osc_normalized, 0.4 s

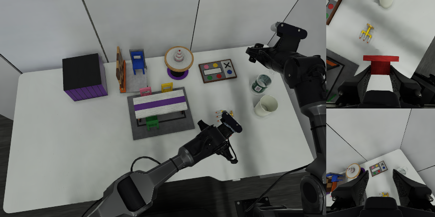R 476 -345 302, 71 -9 -70, -30 -94 -18, 62. L 264 -202 84, 17 -30 -94, -87 -50 0, 46. Camera 109 12 860, 36 -4 -93, -12 -99 0

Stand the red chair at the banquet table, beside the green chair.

[-0.128, 0.104, -0.050, -0.026, -0.033, 0.125, -0.26, -0.025, 0.194, 0.082, 0.005, -0.043, -0.289, 0.21]
